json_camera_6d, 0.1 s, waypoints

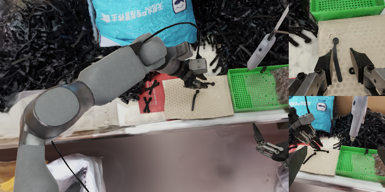R 339 61 964, -26 -75 61, 96 -25 10, 100. L 201 -43 1199, 62 27 74, 7 92 -39, 25. Camera 1143, 0 -39 -92
{"right": {"position": [0.339, 0.061, 0.964], "rotation": [-0.079, -0.608, -0.790, 0.963, -0.252, 0.097], "gripper": 0.100}, "left": {"position": [0.201, -0.043, 1.199], "rotation": [0.782, -0.294, -0.549, 0.069, 0.917, -0.392], "gripper": 0.025}}

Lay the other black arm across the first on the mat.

{"right": {"position": [0.339, 0.061, 0.964], "rotation": [-0.079, -0.608, -0.790, 0.963, -0.252, 0.097], "gripper": 0.100}, "left": {"position": [0.200, -0.050, 1.202], "rotation": [0.781, -0.293, -0.551, 0.069, 0.918, -0.389], "gripper": 0.025}}
